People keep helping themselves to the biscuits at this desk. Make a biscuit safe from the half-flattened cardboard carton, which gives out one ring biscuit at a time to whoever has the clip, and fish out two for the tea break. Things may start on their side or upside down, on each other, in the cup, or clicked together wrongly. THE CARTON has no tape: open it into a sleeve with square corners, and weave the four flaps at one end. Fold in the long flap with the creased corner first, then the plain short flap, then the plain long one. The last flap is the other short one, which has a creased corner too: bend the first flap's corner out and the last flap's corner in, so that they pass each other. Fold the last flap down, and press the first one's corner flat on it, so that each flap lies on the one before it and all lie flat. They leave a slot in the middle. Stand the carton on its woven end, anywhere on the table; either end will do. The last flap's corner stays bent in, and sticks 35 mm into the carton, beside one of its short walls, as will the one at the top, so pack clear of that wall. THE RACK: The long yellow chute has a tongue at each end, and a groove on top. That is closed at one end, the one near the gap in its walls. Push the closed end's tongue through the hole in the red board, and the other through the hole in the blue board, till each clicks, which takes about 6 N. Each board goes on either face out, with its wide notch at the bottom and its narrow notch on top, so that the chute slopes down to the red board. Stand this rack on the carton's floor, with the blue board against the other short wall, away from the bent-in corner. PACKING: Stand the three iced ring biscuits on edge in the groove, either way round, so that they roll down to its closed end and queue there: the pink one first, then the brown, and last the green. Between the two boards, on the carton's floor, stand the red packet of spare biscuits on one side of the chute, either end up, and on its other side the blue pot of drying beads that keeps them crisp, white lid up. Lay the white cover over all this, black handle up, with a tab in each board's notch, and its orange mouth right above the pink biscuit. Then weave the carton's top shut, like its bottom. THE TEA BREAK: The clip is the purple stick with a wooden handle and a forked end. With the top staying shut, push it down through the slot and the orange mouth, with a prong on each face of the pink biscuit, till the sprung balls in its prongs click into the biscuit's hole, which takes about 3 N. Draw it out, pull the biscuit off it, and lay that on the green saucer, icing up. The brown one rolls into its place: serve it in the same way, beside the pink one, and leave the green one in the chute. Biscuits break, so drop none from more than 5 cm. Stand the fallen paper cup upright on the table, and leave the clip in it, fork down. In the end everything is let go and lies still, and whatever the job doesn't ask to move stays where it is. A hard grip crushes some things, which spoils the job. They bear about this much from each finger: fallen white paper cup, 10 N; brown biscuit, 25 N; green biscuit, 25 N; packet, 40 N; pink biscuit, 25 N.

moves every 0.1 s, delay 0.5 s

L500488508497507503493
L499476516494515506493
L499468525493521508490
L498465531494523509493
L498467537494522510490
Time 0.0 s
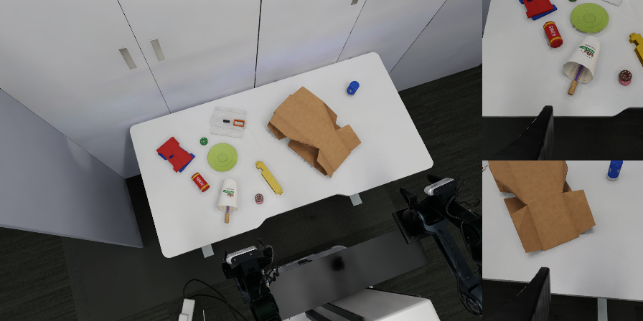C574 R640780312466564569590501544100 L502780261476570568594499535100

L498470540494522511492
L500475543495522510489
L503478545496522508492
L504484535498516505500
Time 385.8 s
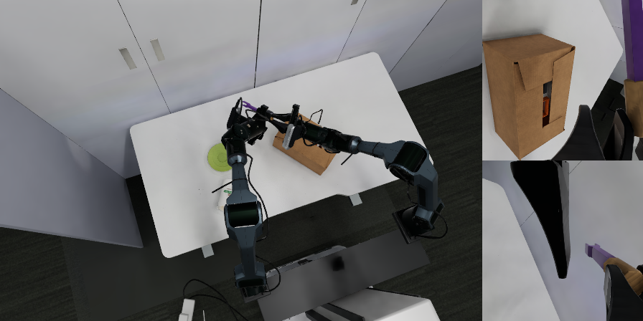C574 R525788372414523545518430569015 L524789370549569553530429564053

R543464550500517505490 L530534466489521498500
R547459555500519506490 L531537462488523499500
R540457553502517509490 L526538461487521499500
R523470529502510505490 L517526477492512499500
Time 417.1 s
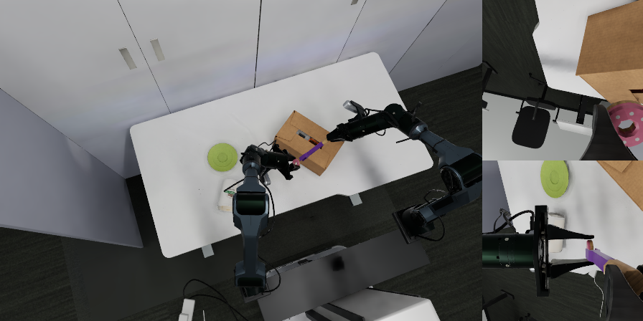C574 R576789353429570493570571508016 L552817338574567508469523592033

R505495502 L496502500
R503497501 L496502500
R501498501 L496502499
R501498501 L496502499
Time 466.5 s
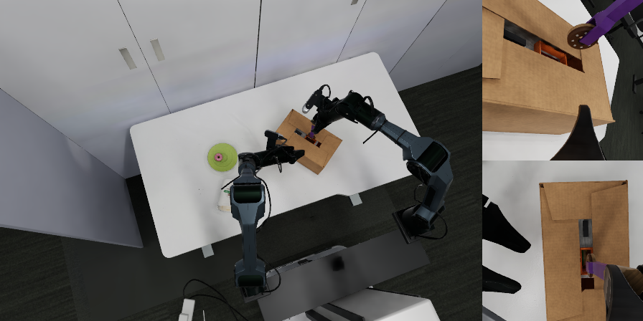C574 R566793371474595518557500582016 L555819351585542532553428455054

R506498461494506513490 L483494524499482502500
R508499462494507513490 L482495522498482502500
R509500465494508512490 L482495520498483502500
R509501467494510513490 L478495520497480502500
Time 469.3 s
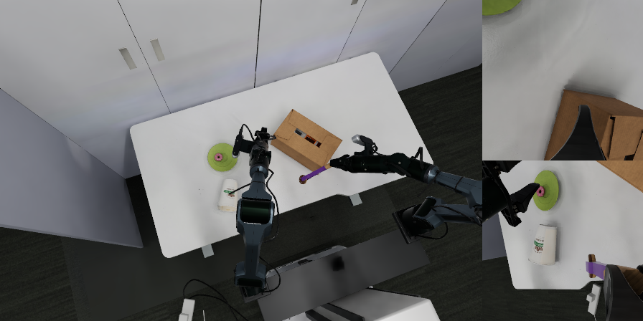C574 R579793331431570519572569506016 L519821358505586550516449585054

L530492461482492484500
L521495471487495489500
L523493472487497489500
L526490470486497487500
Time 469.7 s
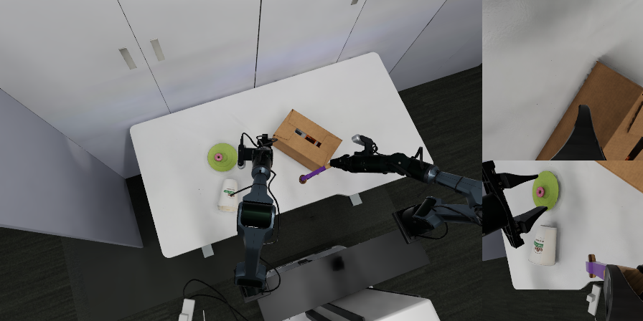C574 R579793332431570519572569506016 L525821348513593534497466594054

L522490473487497489500
L524487473487498488500
L524486474488498488500
L524485476489498488500
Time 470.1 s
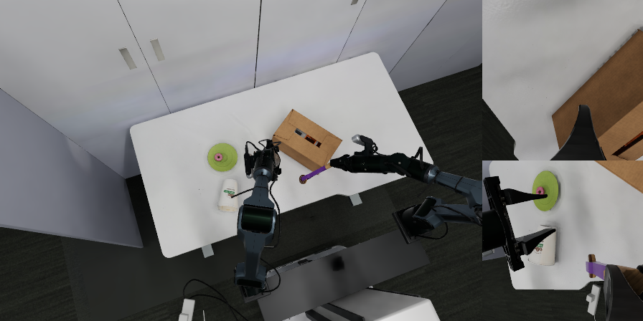C574 R579793332432570519572569506016 L533819340525594523486480597054

L517490482492499492500
L514491484493500493500
L512491485493500494500
L512490484493500493500
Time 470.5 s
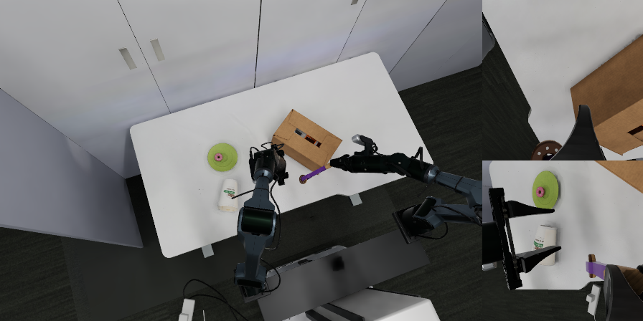C574 R579793332432570519572569506016 L540816333535593513481493598054

L512490486494500494500
L510491488495500495500
L509493488495500496500
L508493488495500496500
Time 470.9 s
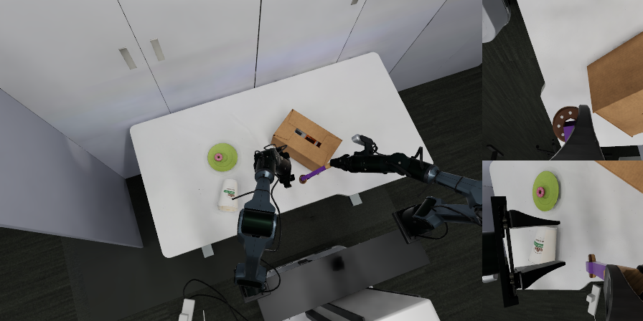C574 R579793332431570519572569506016 L546812329545589506479503598054

L508493488495500496500
L507493489496500496500
L505495490496500497500
L504497491497501498500
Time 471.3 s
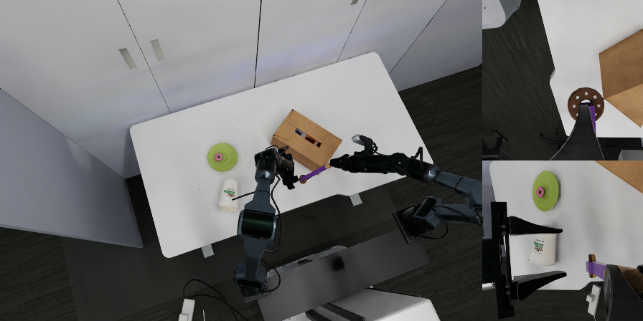C574 R579793332431570519572569506016 L549810327549587503479508597054

L502498492497501499500
L502499492497501499500
L501499493
L501499493
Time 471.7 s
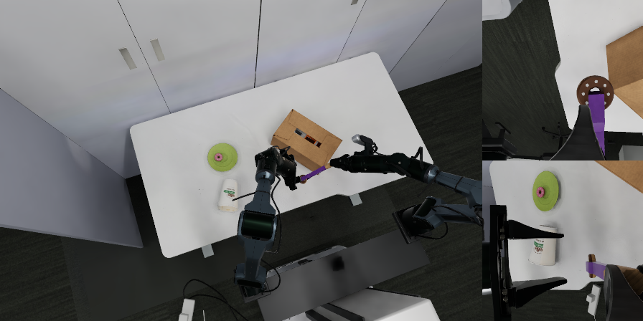C574 R579793332431570519572569506016 L551808325552585502479511597054

L501499494
L501499496
hold
hold
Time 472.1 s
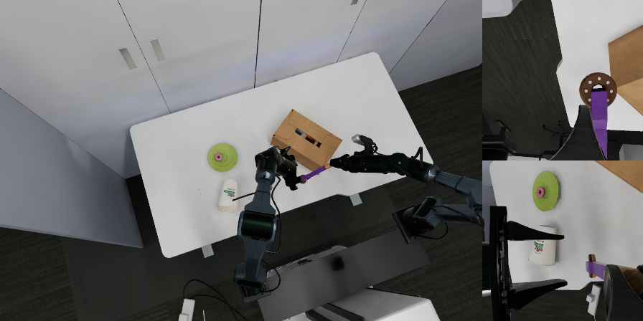C574 R579793332431570519572569506016 L551808325553585501479511597054

hold
hold
L507506502
L512511504500499499500
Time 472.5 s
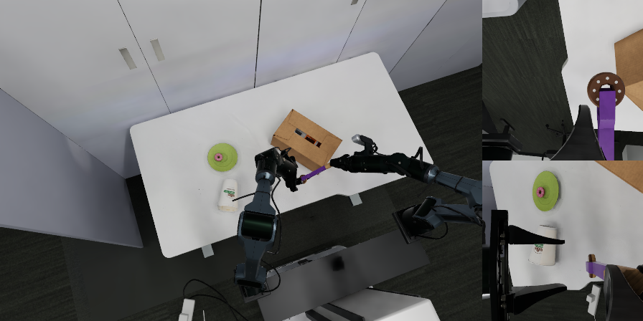C574 R579793332431570519572569506016 L552808323553585499480513597054

L515514506
L512515507500498499500
L509514507
L507512506
L506512506
L504509506
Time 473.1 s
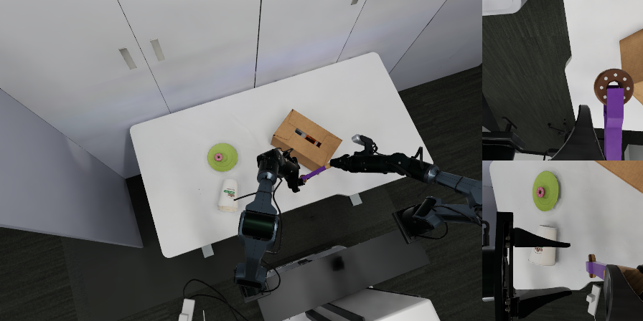C574 R579793332431570519572569506016 L554809323554584498480515597054

L503510505
L503510505
L503511504
L503511504
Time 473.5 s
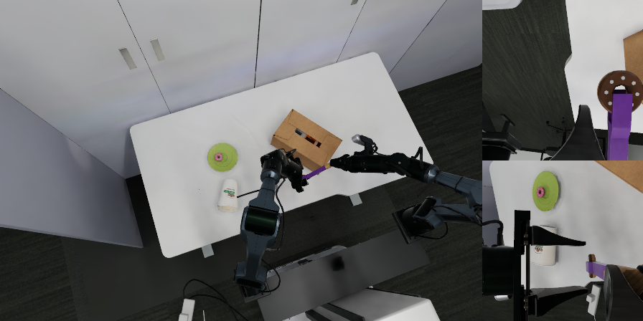C574 R579793332431570519572569506016 L558812323555584498479516596054

L501509503
L500507503
L499506503501500500495
L499505503501500500495
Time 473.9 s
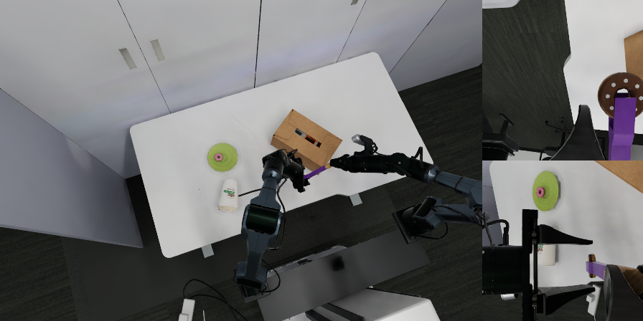C574 R579793332431570519572569506016 L559814324555583498479516596054

L499506503501500501492
L498506503501500501492
L498505503501500501492
L498503502501500501492
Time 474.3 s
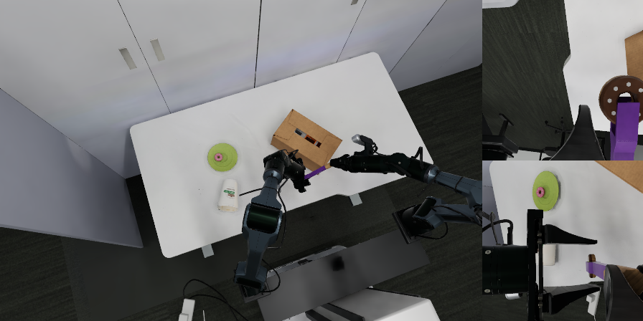C574 R579793332431570519572569506016 L560815324555583499479516596052

L499501501501500500492
L499500501500500500492
L499500501500500500492
L499499501500500500492
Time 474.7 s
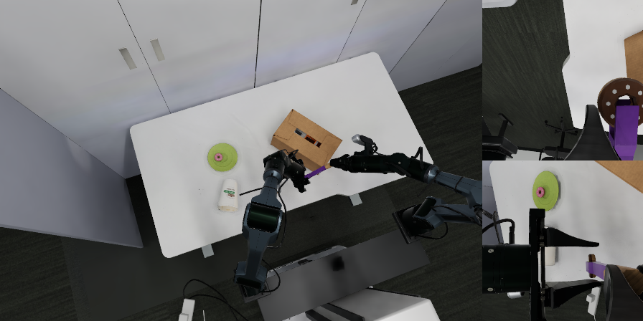C574 R579793332431570519572569506016 L560816324555583499479516596043

L499499501500500500495
L500499501500500500495
L500499500500500500506
hold
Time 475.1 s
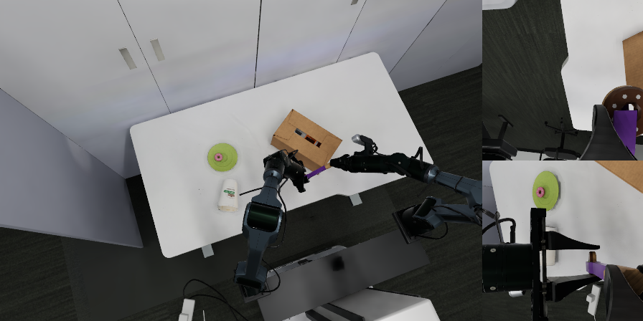C574 R579793332431570519572569506016 L560816324555584499479515597033

hold
hold
R503496502 L499500500
R506491504500500501490 L498501500
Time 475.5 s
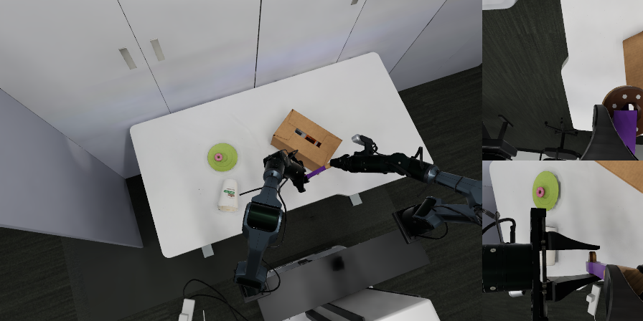C574 R579793332432570519572569506016 L560816324555584499479515597033

R509487504 L498502500
R511485505 L497502500
R508488503 L497502500
R508489502 L498503499499500501500
R508490501 L498503498
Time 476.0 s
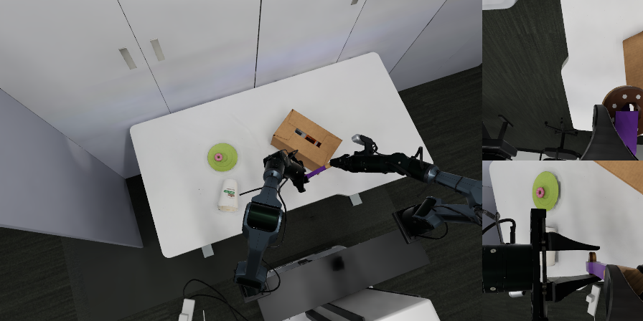C574 R579793332432570519572569505016 L560816325555584499479515597033

R508490500 L499503498
R506493499 L499502498
R506494499 L499502498
R506493499 L499503498
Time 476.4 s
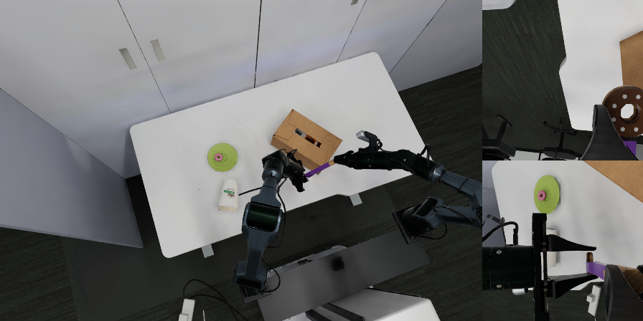C574 R581790334431570520572569506016 L559816325555584500478514597033

R507492500 L498503498
R508492500500500500490 L498503498
R506494499 L498502498
R503495499 L499502497
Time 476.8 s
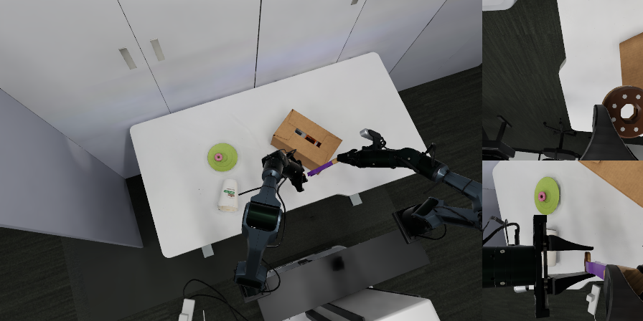C574 R584788334431570519572569505016 L558817325555584500478515597033

R501496498 L499502497
R501496499 L499502497
R501497499 L500502498
R501497498
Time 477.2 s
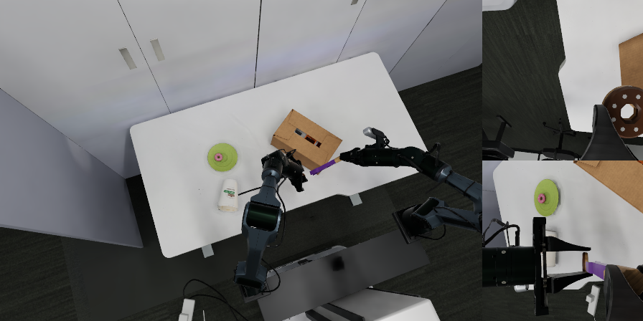C574 R586786335432570520572569505016 L558817325555584500478515596033

R501498499
R500498499
hold
hold
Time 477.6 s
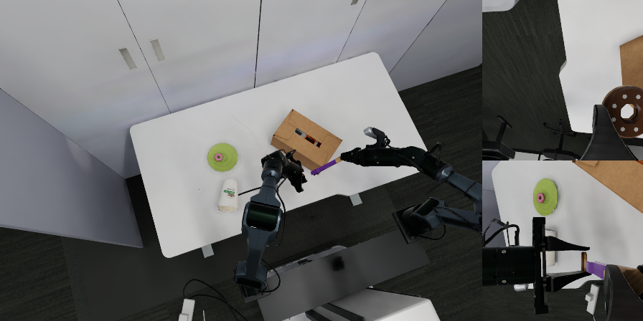C574 R586786335432570520572569505016 L558817325554584499478515596033

hold
hold
L489508506500502505500
L478517512500504510500
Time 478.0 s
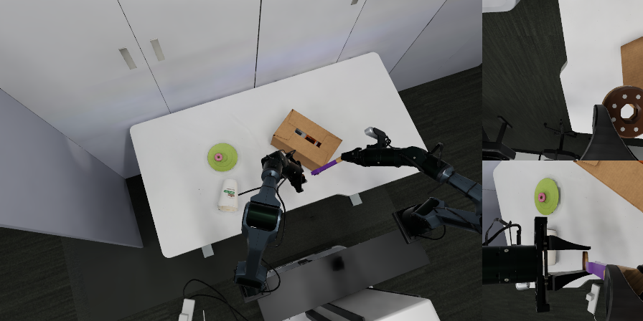C574 R586785335431570520572569505016 L558818325554584499478515596033

L469523518501506514500
L477515514501503510500
L476513514501503510500
L473515515501504511500
L467518519501505513500
L474513514500503510500
L472512514500503510500
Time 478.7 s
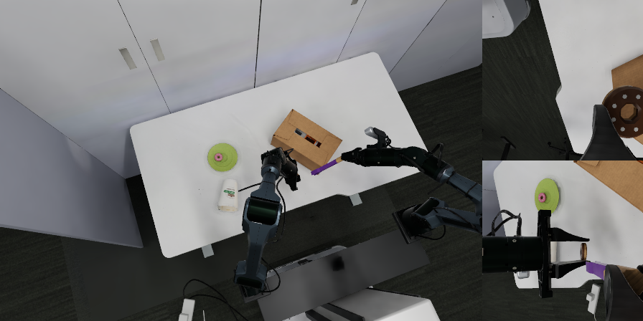C574 R586785335431570520572569505016 L550824328543590497483512598033

L469513516501503511500
L465516518501504513500
L472512514501502510500
L470510514501502511500
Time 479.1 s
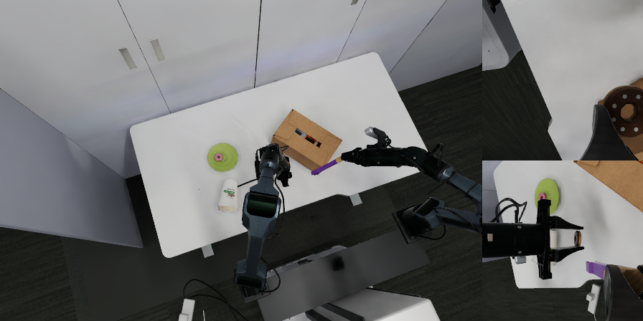C574 R586785335431570520572569505016 L543830332533594496487509599033

L467511516501502512500
L462513519501504514500
L470509514501503511500
L469508514501502511500
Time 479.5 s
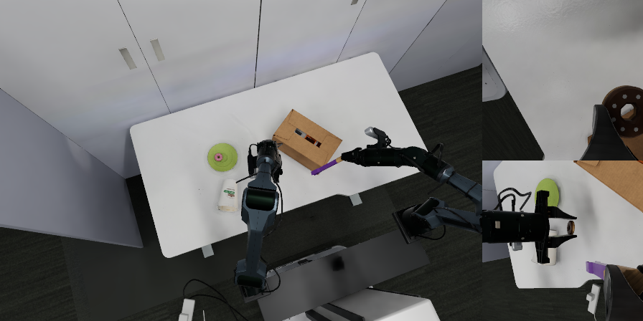C574 R586785335431570520572569505016 L532836337519598495491506599033

L465508516501502512500
L461510519502502514500
L469506514501501510500
L468505514502501511500
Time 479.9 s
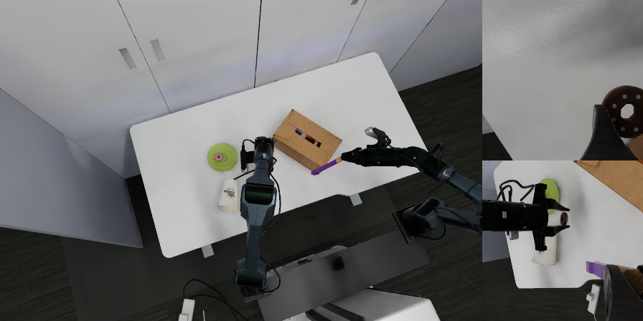C574 R586785335431570520572569505016 L522841342506600496495504600033

L464505517502502512500
L461506518502503514500
L468504515502502511500
L471502512501501510500
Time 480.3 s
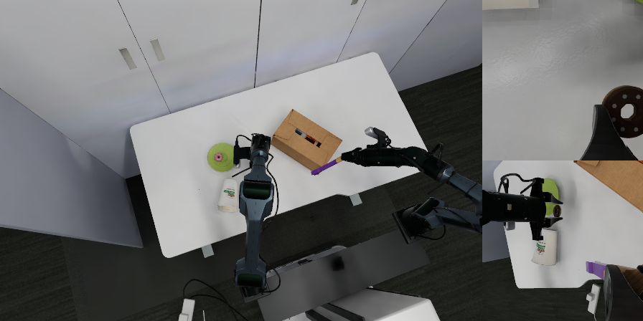C574 R586785335431570520572569505016 L512845346493600497499503600033

L474501512502500509500
L476500511502500508500
L479499509501500507500
L482498509501500506500
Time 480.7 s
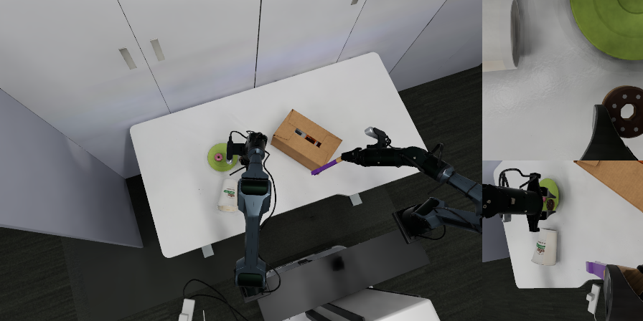C574 R586785335431570520572569505016 L502848351481598499503501600033

L485497507501500505500
L487497506501499504500
L487497506501499504500
L487497506502499504500
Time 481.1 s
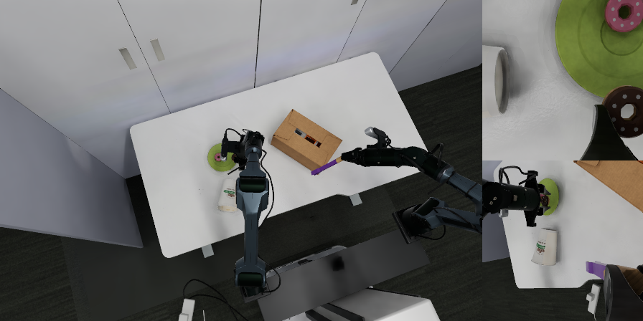C574 R586785335431570520572569505016 L495850353474596501505501600033

L487497506502499504500
L490497505501499503500
L493497504501498502500
L495496504
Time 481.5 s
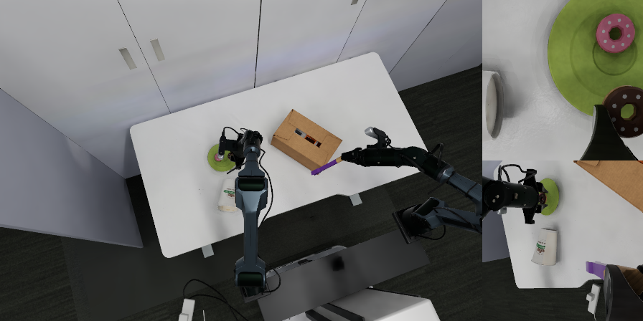C574 R586785335431570520572569505016 L492850355469595502507501600033

L496495503
L496495502
L496495502
L496496501
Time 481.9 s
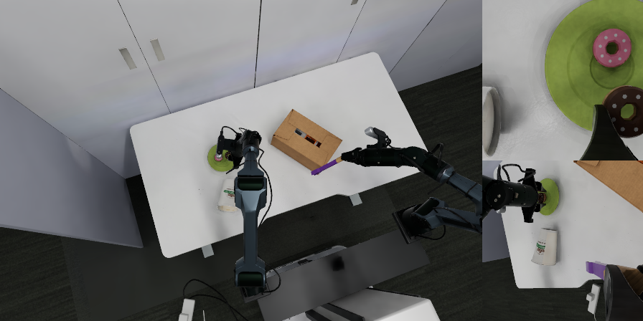C574 R586785335431570520572569505016 L489851356466594502507500600033

L498496501
L499498501
L499498501
L500498501
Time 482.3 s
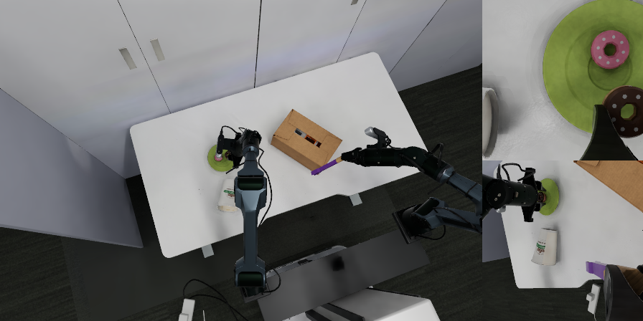C574 R586785335431570520572569505016 L489851356466594502507500600033

hold
hold
L501507502
L502514502501501500500
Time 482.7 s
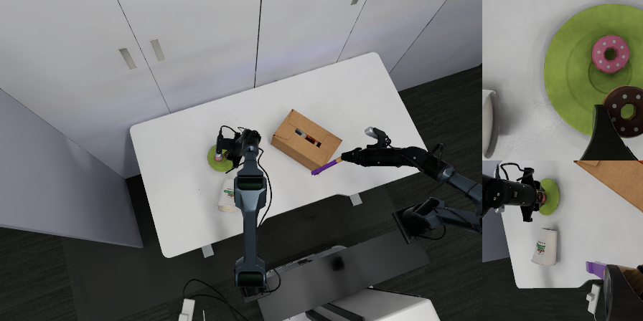C574 R586785335431570520572569505016 L488850356465594502505500600033

L502519502
L503518502
L503517502
L503514502
L503514503
L503513503
L503513503
L503513502
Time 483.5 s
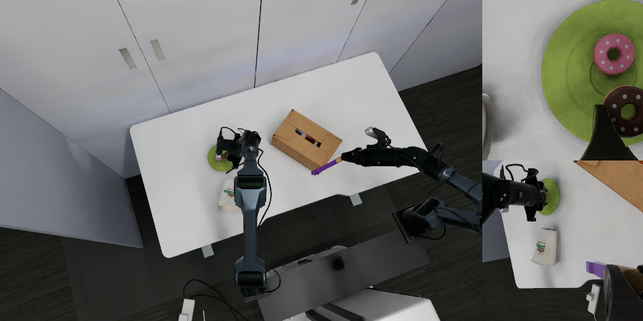C574 R586785335431570520572569505016 L488854356465594502505500600033

L502512502
L502509502
L502506502
L502505502501501499514
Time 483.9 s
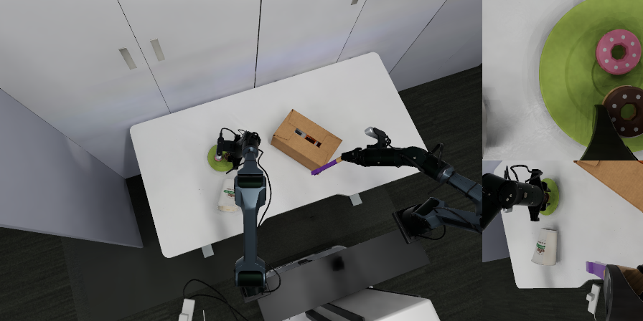C574 R586785335431570520572569505016 L488857356465594502505500600033

L502505502501501499513
L502504501501501499508
L501503501
hold
